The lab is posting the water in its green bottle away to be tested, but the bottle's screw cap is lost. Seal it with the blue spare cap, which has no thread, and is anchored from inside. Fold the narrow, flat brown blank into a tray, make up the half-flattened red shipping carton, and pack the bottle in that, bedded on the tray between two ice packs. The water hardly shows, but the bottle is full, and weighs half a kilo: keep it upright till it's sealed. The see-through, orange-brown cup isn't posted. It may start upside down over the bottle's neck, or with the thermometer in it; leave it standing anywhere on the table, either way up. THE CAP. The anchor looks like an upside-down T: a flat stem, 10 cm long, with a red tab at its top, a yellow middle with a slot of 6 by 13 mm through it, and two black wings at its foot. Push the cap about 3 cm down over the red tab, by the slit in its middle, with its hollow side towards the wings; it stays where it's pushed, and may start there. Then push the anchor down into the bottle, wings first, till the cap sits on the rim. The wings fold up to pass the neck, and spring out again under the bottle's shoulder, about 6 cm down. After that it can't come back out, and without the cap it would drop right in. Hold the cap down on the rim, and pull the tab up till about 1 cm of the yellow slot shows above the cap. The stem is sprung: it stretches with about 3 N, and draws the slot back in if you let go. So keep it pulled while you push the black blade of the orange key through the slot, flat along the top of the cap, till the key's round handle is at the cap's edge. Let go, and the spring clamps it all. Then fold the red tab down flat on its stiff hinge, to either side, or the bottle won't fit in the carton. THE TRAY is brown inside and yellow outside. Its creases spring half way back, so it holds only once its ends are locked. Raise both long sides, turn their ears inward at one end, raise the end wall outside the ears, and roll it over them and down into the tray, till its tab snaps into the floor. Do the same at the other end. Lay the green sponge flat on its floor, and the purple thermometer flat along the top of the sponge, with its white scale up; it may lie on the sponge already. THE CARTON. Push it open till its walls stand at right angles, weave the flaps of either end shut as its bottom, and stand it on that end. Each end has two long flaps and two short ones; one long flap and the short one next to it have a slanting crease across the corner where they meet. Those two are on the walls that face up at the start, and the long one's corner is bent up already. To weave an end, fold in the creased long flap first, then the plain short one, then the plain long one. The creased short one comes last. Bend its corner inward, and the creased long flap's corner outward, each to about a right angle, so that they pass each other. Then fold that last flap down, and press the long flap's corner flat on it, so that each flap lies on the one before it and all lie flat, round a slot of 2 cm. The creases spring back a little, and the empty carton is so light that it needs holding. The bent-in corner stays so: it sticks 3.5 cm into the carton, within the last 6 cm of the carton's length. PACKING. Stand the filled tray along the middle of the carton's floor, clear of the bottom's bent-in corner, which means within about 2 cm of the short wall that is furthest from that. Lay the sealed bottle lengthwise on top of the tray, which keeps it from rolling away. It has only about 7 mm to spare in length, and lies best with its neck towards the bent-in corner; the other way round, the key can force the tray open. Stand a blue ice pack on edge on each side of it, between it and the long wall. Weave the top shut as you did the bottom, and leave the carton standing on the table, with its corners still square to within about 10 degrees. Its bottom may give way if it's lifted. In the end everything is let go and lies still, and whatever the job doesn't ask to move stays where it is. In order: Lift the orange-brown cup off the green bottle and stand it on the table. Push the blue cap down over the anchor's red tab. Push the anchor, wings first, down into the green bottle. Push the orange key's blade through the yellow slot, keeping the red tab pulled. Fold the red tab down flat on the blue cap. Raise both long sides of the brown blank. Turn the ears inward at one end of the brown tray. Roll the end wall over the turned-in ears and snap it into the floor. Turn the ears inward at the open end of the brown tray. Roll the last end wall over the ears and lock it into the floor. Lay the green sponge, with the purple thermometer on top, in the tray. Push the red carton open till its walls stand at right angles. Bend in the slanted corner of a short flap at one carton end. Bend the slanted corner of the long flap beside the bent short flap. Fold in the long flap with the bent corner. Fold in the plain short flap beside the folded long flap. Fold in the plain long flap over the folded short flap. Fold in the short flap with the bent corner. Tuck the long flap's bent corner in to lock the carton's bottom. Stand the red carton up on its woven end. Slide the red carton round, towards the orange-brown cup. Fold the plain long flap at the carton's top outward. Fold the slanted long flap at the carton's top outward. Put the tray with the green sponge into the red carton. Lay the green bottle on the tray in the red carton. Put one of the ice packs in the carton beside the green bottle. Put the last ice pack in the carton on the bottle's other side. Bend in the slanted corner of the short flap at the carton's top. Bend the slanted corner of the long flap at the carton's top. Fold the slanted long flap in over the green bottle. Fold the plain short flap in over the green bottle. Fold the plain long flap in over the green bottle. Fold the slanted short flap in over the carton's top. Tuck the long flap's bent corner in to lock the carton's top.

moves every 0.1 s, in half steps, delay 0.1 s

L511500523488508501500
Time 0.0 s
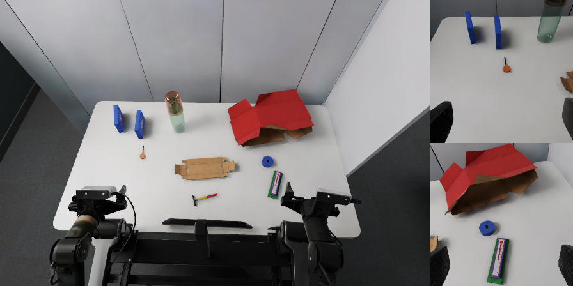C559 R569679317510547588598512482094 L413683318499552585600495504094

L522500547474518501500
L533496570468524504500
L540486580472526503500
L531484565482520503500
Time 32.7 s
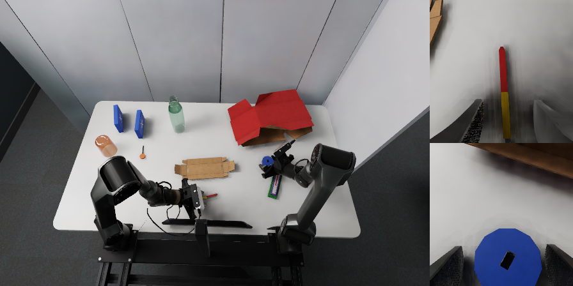C559 R557743371458568560582501557061 L487743328567571519528499404033

R500500500500500500460 L494508498500500502475
R500500498500500500460 L494508498500500504495
R500500498500500500460 L494508498500500504495
R500500498500500500460 L492508498500500504495
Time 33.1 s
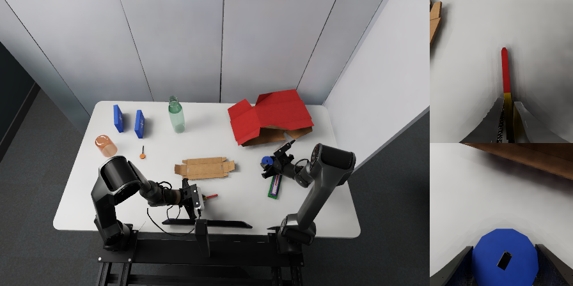C559 R557742371457567560582501557050 L488743328568571519528499404006

L492508498
L492508498
L492508498
L492508498
L492508498
L492508498
L492508498
L492508498
L492508498
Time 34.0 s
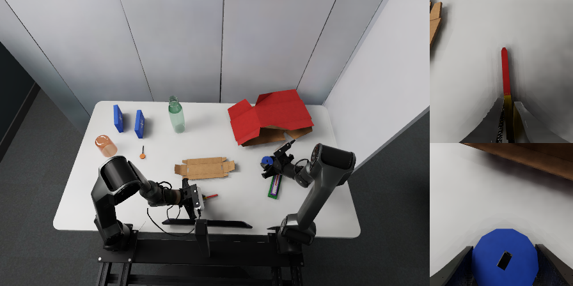C559 R557742371457567561582500557050 L488743328568571519527499404006

L494506498
L494506498
L494506498
L494506498
R496458498500502498490 L494466498498496500495
R490414498 L494426502498492498495
R464420494495508488490 L496428506498482492495
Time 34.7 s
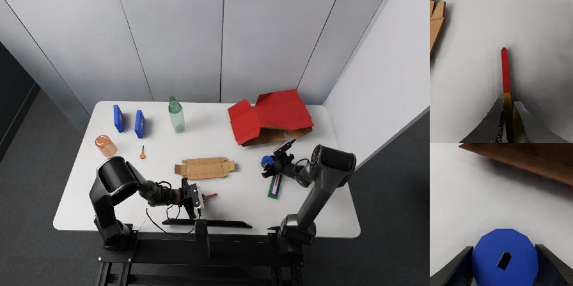C559 R557739371458567562583499556050 L487741329567572520529500404006

R439450485491510480490 L500450510497478488495
R433476483489514475490 L505470512499476486495
R435484485485520483490 L503476514501474486495
R435484485481524487490 L505474516505472484495
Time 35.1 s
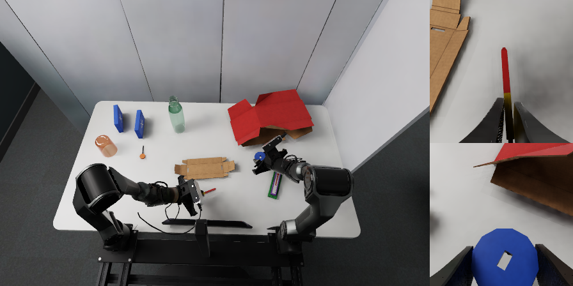C559 R546730369467572560583493555050 L486734330566570527541497409006

R435482489480524491490 L509472518507474482495
R436478493476528499490 L509468524513468481495
R434478493470532505490 L507468528517464483495
R439478491467532512490 L503470530521462487495
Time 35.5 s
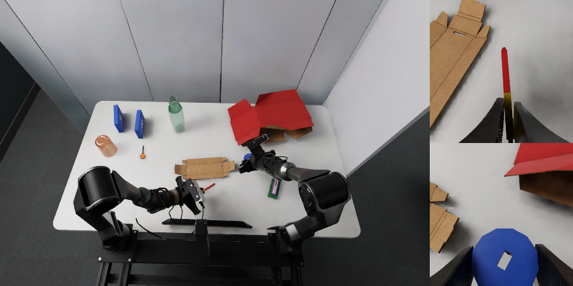C559 R534728367477581555589494546050 L487732333565564540555497416006

R441482489463530516490 L502472532524460491495
R443488485461526518490 L502472532524460493495
R447494485461524518490 L506468532526458495495
R451494484461522518490 L508466532526458495495
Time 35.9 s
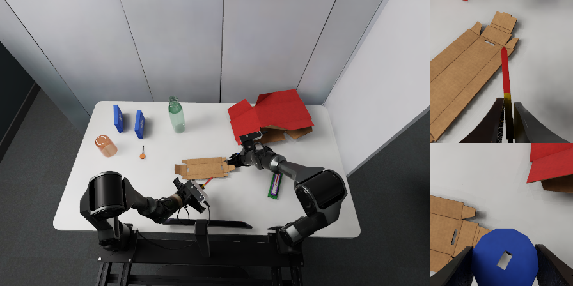C559 R525724366478588543595510528050 L486730337556557560571504430006

R453494484461520520490 L505466530524458495495
R455492486461518520490 L503474522518470495495
R455492486461516522490 L505480514510484496495
R455492486461516522490 L506484508506496496495
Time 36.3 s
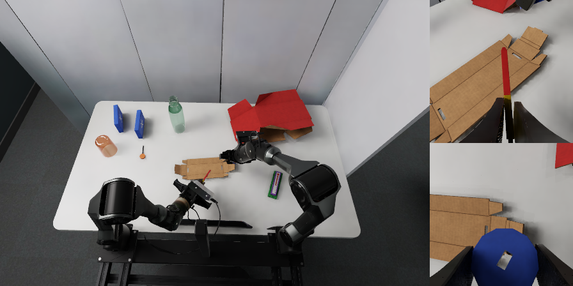C559 R517723364472592528596525513050 L486727340542550576584511447006

R459492488461516524490 L510484504506500496495
R463490488461514524490 L510484502504500494495
R463490488461514526490 L510484504504500494495
R463488488461512526490 L512484501504502494495
